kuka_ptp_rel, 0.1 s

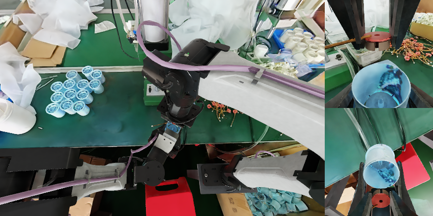R joints 48 89 78 -80 -4 79, 164 -106 189, -6 4 -100, -50 -86 0, 18. L joints -87 119 41 66 -57 -9, 159 -104 124, 86 -50 -11, -50 -86 -2, 51. Camera 21 -61 604, 42 -2 -91, -2 -100 1

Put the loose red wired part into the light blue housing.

R: PTP_REL {A1 -0.02, A2 -0.05, A3 -0.50, A4 0.41, A5 0.00, A6 0.01}
R: GRIP(13.7)
L: GRIP(40.0)
